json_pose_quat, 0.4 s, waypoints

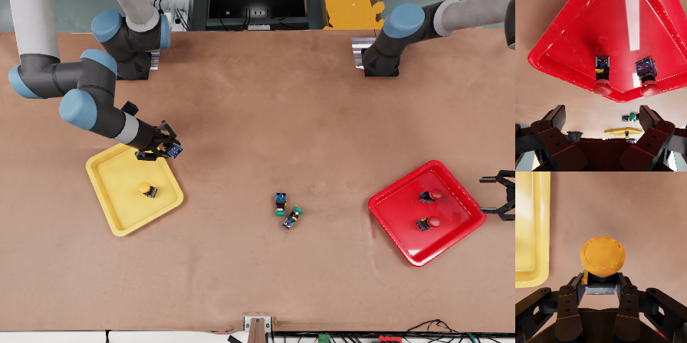R 475 -257 192, -7 41 -91, -62 69 36, 36. L 616 685 149, -19 -72 -66, 97 -25 -1, 85. Camera 812 15 942, -33 -1 -94, 0 100 -1
{"right": {"position": [0.475, -0.257, 0.192], "rotation": [0.038, -0.330, 0.920, 0.210], "gripper": 0.036}, "left": {"position": [0.616, 0.685, 0.149], "rotation": [0.248, 0.720, 0.560, -0.328], "gripper": 0.085}}

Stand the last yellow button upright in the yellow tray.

{"right": {"position": [0.479, -0.388, 0.088], "rotation": [-0.183, -0.025, 0.966, 0.184], "gripper": 0.000}}
